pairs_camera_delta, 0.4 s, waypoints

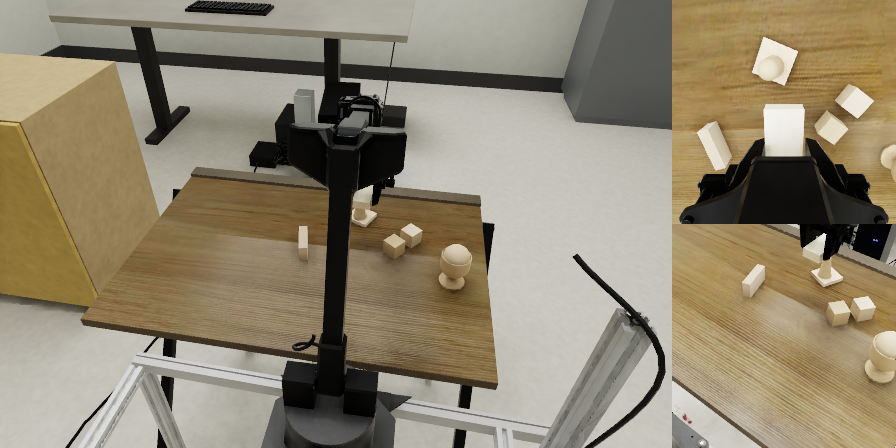R 46 -51 793, -1 77 64, 97 15 -17, 30. Camera 562, 0 -78 -62

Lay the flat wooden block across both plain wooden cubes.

position x=+44 y=+16 z=-6 rotation rx=-0.5 ry=+13.1 rz=+10.4 grip=-10
